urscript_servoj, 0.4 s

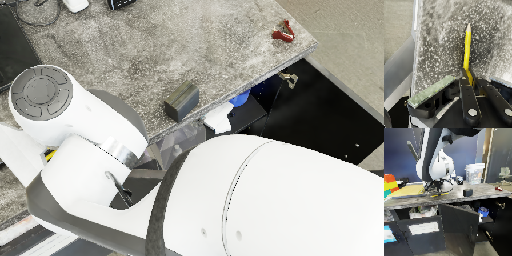R joints 30 62 -5 -61 -3 143 108, 770 384 18, 35 7 -94, 91 23 35, 7. Camera 373 320 679, 40 -23 -89, -50 -87 0
servoj([0.5315, 1.0832, -0.0889, -1.0569, -0.0576, 2.5015, 1.8769])
rq_move(235)

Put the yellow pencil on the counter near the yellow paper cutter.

servoj([0.5288, 1.1022, -0.0876, -1.0323, -0.0568, 2.5014, 1.8662])
rq_move(255)
